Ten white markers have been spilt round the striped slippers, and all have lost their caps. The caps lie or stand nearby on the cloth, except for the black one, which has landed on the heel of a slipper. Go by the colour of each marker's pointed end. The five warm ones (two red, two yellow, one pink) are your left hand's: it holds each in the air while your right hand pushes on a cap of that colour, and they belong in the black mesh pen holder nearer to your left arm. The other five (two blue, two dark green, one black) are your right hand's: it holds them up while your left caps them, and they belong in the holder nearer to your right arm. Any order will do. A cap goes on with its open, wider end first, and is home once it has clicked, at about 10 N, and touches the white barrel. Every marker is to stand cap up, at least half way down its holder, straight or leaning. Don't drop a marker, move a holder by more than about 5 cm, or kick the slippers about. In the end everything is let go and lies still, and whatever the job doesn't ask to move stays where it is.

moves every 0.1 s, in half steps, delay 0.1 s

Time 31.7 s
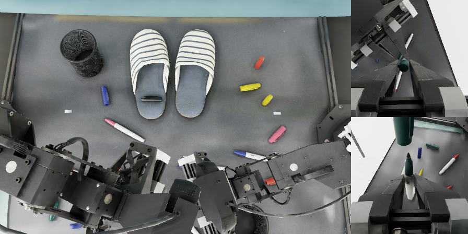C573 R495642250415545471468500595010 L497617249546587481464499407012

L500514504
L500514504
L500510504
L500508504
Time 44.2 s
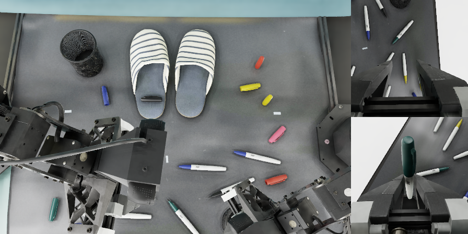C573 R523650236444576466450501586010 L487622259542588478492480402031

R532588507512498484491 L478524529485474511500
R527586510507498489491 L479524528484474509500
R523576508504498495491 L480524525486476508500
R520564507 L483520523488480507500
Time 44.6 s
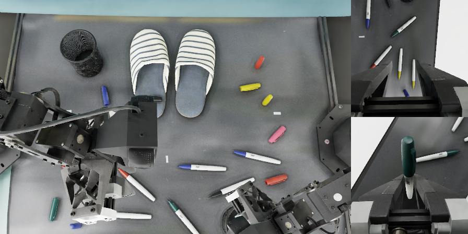C573 R527663238449580469450501586010 L484625263541588477508471405031

R517556506 L483518519491482508500
R514540504 L487516514492488507500
R514534504 L487516514494488506500
R514532504 L489516513494488506500
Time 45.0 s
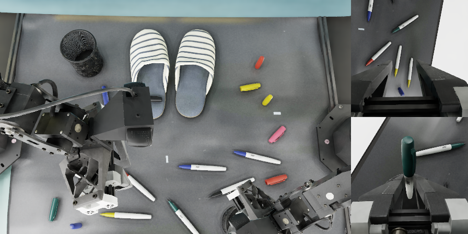C573 R529669239449580469450501586010 L483626265540588476516467407031

R514532504 L487516514494486506500
R513530502 L490518515494488506500
R513528502 L489516513494488506500
R513528502 L489516513492488507500
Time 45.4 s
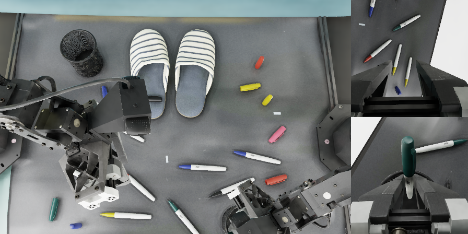C573 R529672239449580469450501586010 L482628267540588476522465409031

R513526502 L489516513494488506500
R513524502 L490514510496492505500
R512518500 L493512508498496504500
R513516502 L494510506
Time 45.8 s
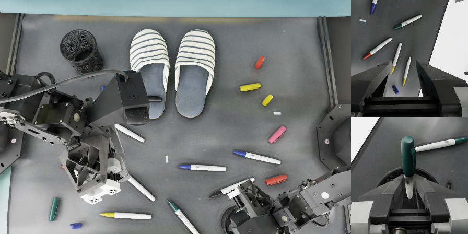C573 R530674239448580469450501586010 L481629268540588475527463411031

R513518502503498494491 L494510506
R513518502503498494491 L494510506
R511516503 L496510505
R511516503 L497508502
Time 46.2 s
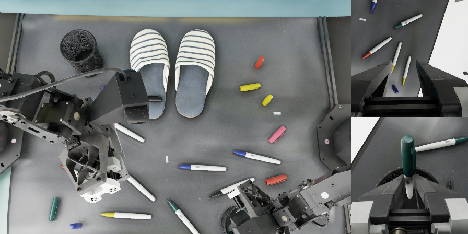C573 R530674239448580469450501586010 L481629268539588475528462412031

R510514501 L497506502
R508512502
R508508502
hold
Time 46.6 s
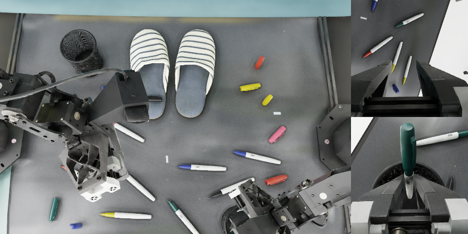C573 R531677240451582470449501586010 L480630269539589475529462412031

R496492498
R496494498
R496492498
R497494499
R496494498
R496494498
R497494499
R497494499
R497494499
R497496499
R497498499
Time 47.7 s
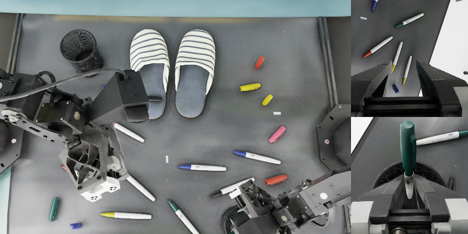C573 R531677240451582470449501586010 L480630269539589475529462412031

R497498499
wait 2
R495486499 L500498496502504492500
R494474497 L501496495503508482500
R490456494 L501494486505512469500
R487444494 L501494481506516462500
R483430491 L501492474507518457500
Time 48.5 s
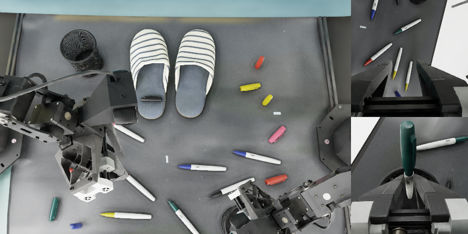C573 R530671239450581470449501586010 L480630268548584475520461410031

R482426492 L501494474509518456500
R481424490496500505491 L503494473509518456500
R479422491494500510491 L503494473509516456500
R472424495490504515491 L506494474509516456500
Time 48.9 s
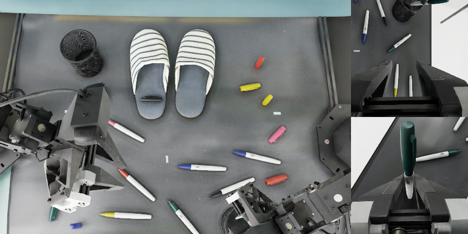C573 R527659237449580468449501586010 L480629265566570472500463407031

R467422498490504519491 L507494473508514454500
R454432508489508520491 L508494474508514454500
R443438517487512521491 L509492472508512454500
R433454527488516523491 L511494475508510454500
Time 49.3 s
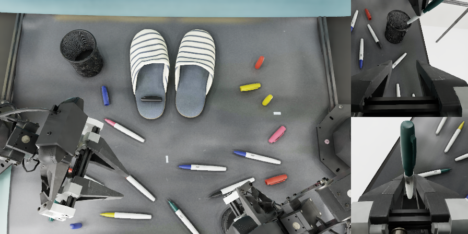C573 R521647236440572465450501587010 L481627261580551469483471406031

R427464533486516524491 L512494472508512454500
R424480537488518523491 L514494476508510454500
R427494538490516519491 L515498478508508458500
R447502528495512515491 L512504484505504472500
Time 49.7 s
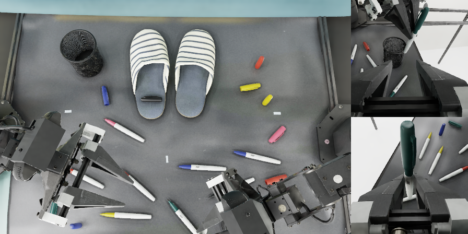C573 R509640241427559466458501591010 L483625258590528466470483406031

R456506523495510512491 L510508485502504476500
R459508521495508512491 L511508487503504477500
R463512524496508509491 L511508487504504479500
R469512522497508506491 L508508486503504482500
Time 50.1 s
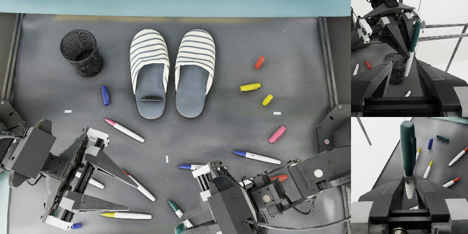C573 R502639245420551468463501593010 L485625256593513466467490406031

R479514516498506504491 L505510488503504489500
R484516512498504504491 L505510488502504492500
R484516512499504503491 L505510488502504492500
R485520513498504501491 L506512490502502492500
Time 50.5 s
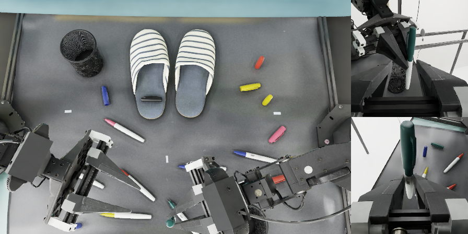C573 R498638247417546469465501594010 L486624256593506465465494407031

R484520516498506501491 L507512492504502491500
R484520516499506503491 L505512493504502491500
R489520513 L504512491501502495500
R494522510 L502510492
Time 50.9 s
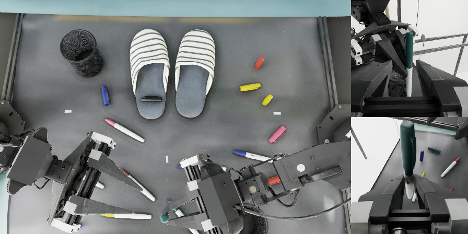C573 R495638248415543470467500594010 L487624255593499464464498407031

R498520508 L503512494
R499520505 L500514493
R500520507 L500514493
R500520507 L501510495
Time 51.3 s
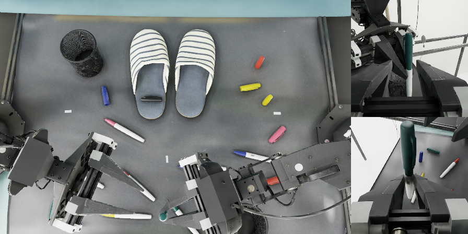C573 R495639249415543470467500594010 L487625255593500464464498407031

R500516504 L500504496
R501506502
R500504500
hold
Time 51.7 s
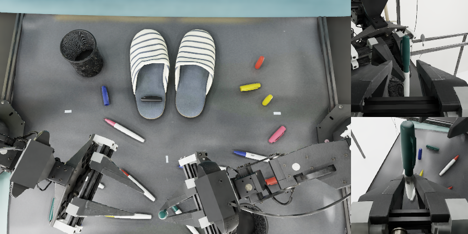C573 R495641249415544471468501595010 L487626254593500464464499407031

hold
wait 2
L516500491
L528502488
L535496484
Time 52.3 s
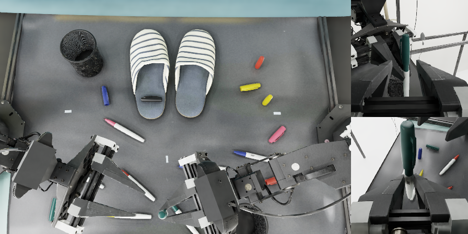C573 R495641249415544471468501595010 L488627254593501464464498407031

L526488489
L525486490
L522484490
L523484491
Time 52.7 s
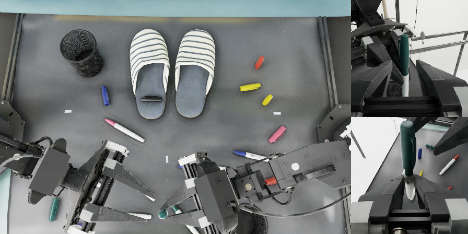C573 R495641249415544471468501595010 L492628252593502463463498407031

L523484491
L521486492
L521484492
L519484493
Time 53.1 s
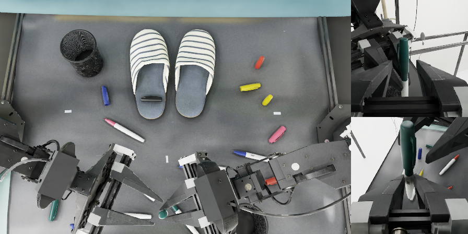C573 R495641249415544471468501595010 L495628251593502463463498407031

L514486496
L508484498
L506484499
L506484499
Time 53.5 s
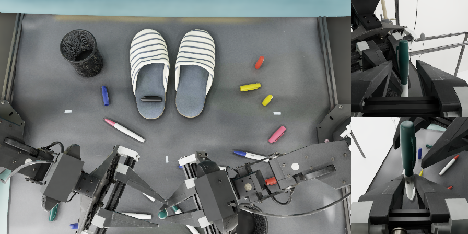C573 R495641249415544471468501595010 L496628250593502463463498407031

L506484499
L506486499
L504488500
L503494501
L501496502
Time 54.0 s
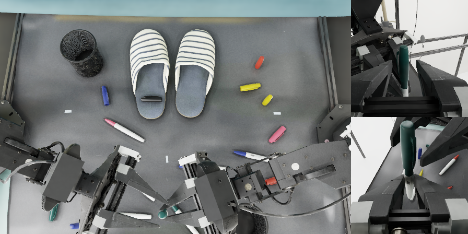C573 R495641249415544471468501595010 L497627250593500463463498407031

hold
hold
L500498500501500497469
L500498500501500497469
L500498500499500498482
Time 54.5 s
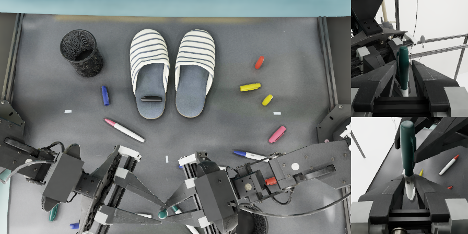C573 R495641249415544471468501595010 L497626250593500463463498407011

L500500500500500500490
L500500500500500500490
L500500500500500500490
L500496500
L500490500
L500482500
L500472500
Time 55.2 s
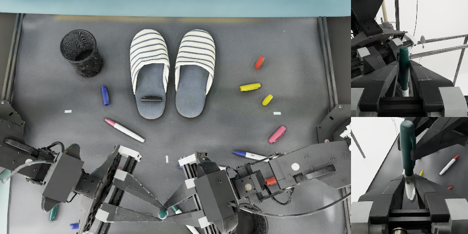C573 R495641249415544471468501595010 L497626250593500463463498407011

L498462501
L498458501
L498460501
L498468501
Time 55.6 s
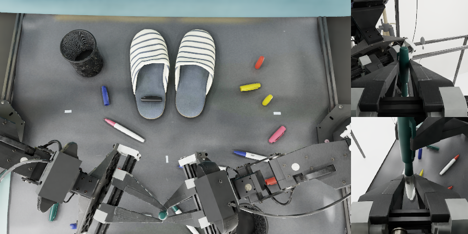C573 R495641249415544471468501595010 L497622250593501463463498407011

L497478502
L497484502
L497488502
L498490501
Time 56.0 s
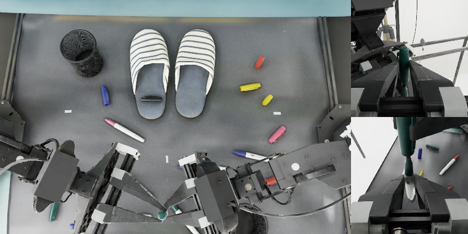C573 R495641249415544471468501595010 L497620250593501463463498407011

L498490501
L498490501
L498494501
hold
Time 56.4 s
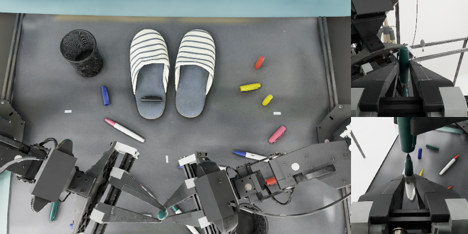C573 R495641249415544471468501595010 L497619250593500464464498407011

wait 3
L498502501
L496504500
L497504499
L497506499
L497508499
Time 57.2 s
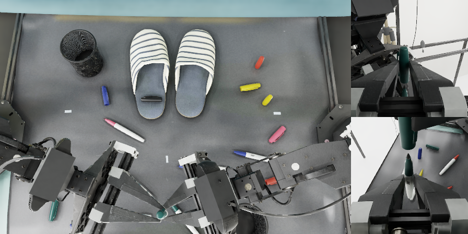C573 R495641249415544471468501595010 L497618250593499464464498407011

L497512499
L497516499
L497520499
L497526499
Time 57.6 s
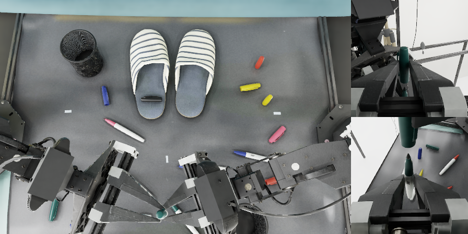C573 R495641249415544471468501595010 L497618250593498464464498407011

L497530499
L497536499
L499540498
L499544498
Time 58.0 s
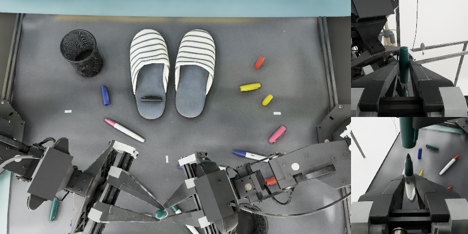C573 R495641249415544471468501595010 L496618250593497464464498407011

L499548498
L499552498
L501552497
L499550498
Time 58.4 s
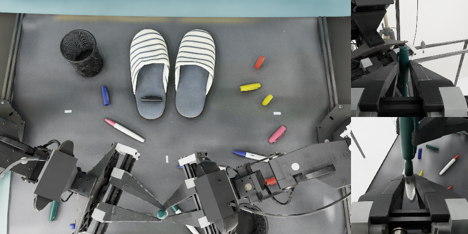C573 R495641249415544471468501595010 L497623250593497464464498407011

R502498499 L499550498
L497546499
R500492500 L497550499501502506490
R499488498 L497552499502502508490
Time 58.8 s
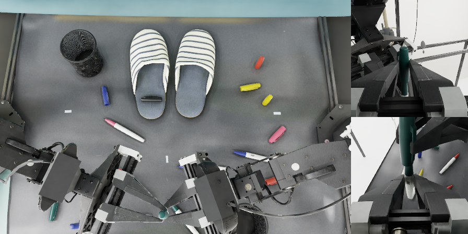C573 R495642249416545471468501595010 L497625250593495464463499407011

R498486501 L496556500503500510490
R497482502 L497548502502500508490
R497480502 L496542500501500506490
R497480502 L496534500501500506490
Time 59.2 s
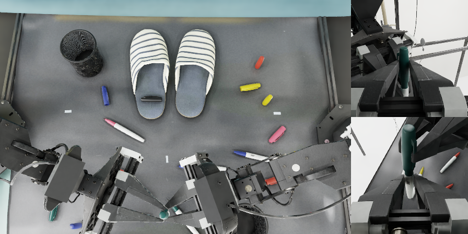C573 R496642249416546471468501595010 L497629250593496463463499407011

R496478500 L496532500502500508490
R496480500 L496530500502500508490
R496480500 L496530500501500506490
R496482500 L497528502501500506490
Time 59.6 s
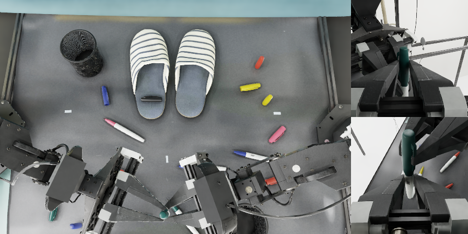C573 R495642249416546471468501595010 L497629250593497463463499407011

R498482501 L497526502501500506490
R498484501 L497524499501500506490
R498484501 L497518499
R497482499 L497516499
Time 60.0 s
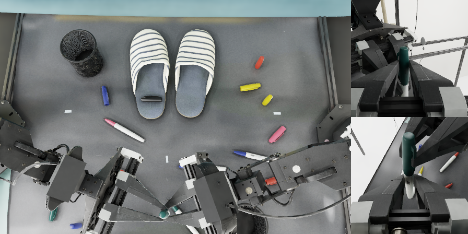C573 R495642249416546471468501595010 L497631250593497463463499407011

R499488498 L499514498
R499488498 L499512498
R499488498 L499508498
R498490501 L500510500
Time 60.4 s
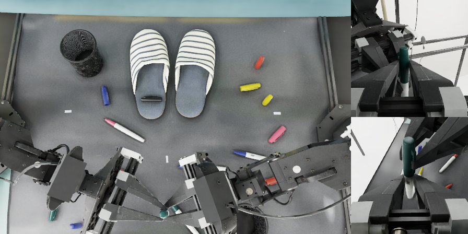C573 R495642249416546472468500595010 L497631250593497464463499407011

R499490498 L499510498
R499490498 L499512498
R500490500 L499512498
R500492500 L499512498
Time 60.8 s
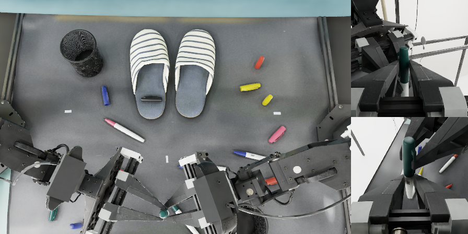C573 R495641249416546472468500595010 L497630250593497464464499407011

R500492500 L499512498
R500494500 L499512498
R500494500 L499514498
R500496500 L499514498
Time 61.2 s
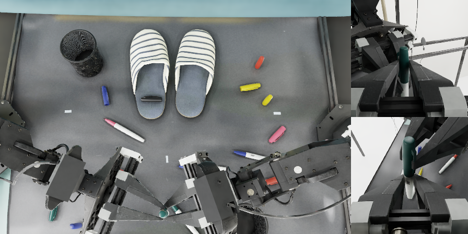C573 R495641250416546472468500595010 L497630250593496464464499407011

R499496498 L499514498
L499514498
L499514498
L499514498
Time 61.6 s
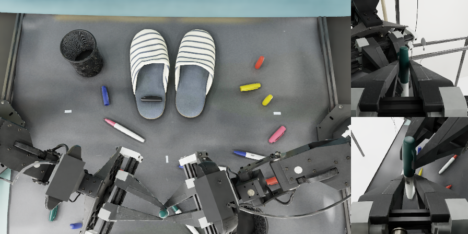C573 R495641250416546472468500595010 L497630250593496464464499407011

L501516497
L501516497
L499518498501502506490
L499498498503502505490
L499476498501500506490
L499484498501500506490
R503510498 L501494497
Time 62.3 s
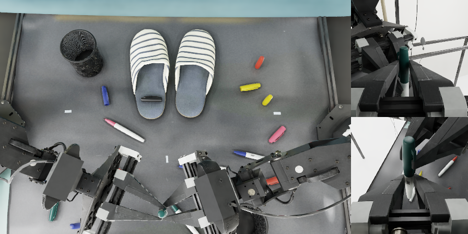C573 R495639250415544471468500595010 L497628250593498463463498407011

R504516500
R504516500
R504516500
R503514501
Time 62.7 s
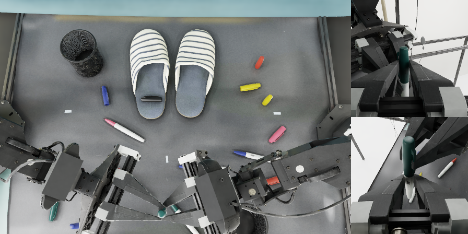C573 R494638250414543471468500595010 L497627250593499464464498407011

R503514501
R503514501
R503514501
R503512501
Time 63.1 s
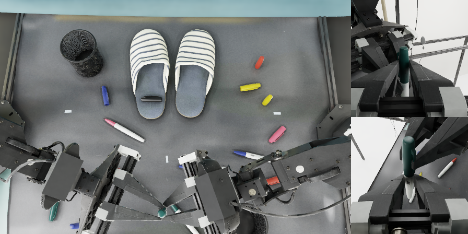C573 R495638250415543471468500595010 L497627250593499464464498407011

R502510499
R502510499
R502510499 L501500497
R502508499 L502500496
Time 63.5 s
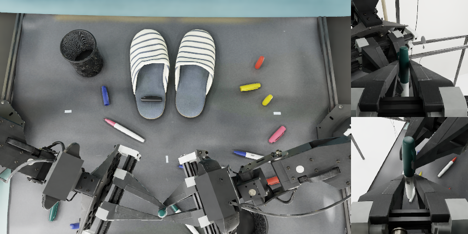C573 R495638250415544472469500595010 L497628250593499464464498407011

R502508499 L501498497
R502508499 L500496496
R500506500 L500498496
R500506500
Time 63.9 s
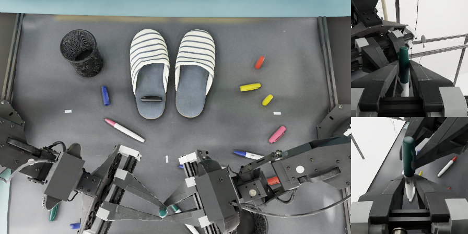C573 R495639250415544472468500595010 L497628250593500464464498407011

R500504500 L499496498
R500504500
L499496498
L499496498499500498517
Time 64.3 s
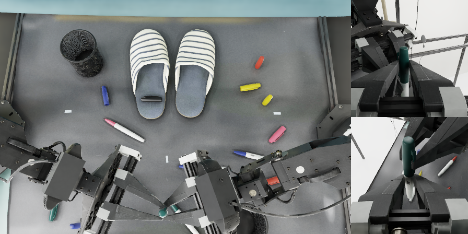C573 R495639250415544472469500595010 L497628250593500464464498407011

L499496498500500500517
L499498498500500500514
L500494504
L502492508
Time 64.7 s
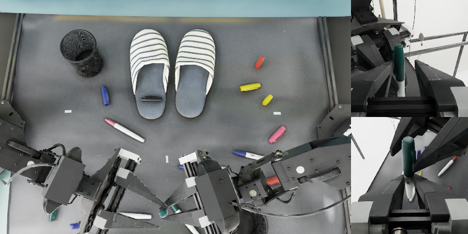C573 R495639250415544472469500595010 L496629249593501463463498407027

L504490507
L504492507
L495492507
L487492510
R520502495502498492491 L476492514
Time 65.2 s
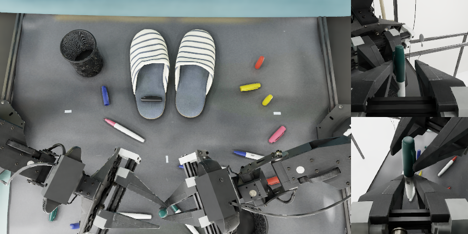C573 R495639250415544472469500595010 L496628249593500463463498407027

R541500490504496484491 L466494517
R563496482506490478491 L464496518496498505500
R577492474504488475491 L464500518490498510500
R573492474503490477491 L470502515489498513500
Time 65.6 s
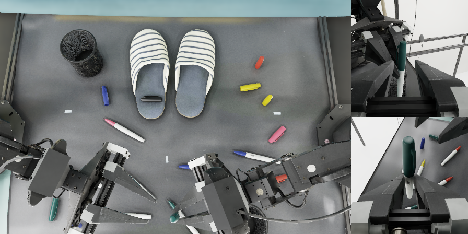C573 R502640248421554471465499594010 L491627252593500463463496407027

R573496474507488480491 L472508516487496517500
R577504474508486482491 L473512518481494520500
R581508472509484479491 L474516519479494524500
R556504481505488485491 L481512511487496517500
